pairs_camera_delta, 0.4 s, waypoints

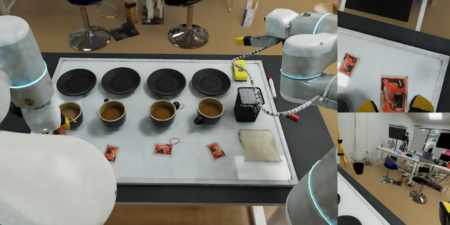R 292 -301 1030, -56 -36 75, 76 -59 28, 134. L -338 61 866, -1 64 77, -98 14 -13, 44. Camera 831, 1 -64 -77

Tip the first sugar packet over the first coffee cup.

L: position x=+0 y=+3 z=+0 rotation rx=-0.2 ry=+0.0 rz=+0.0 grip=-7
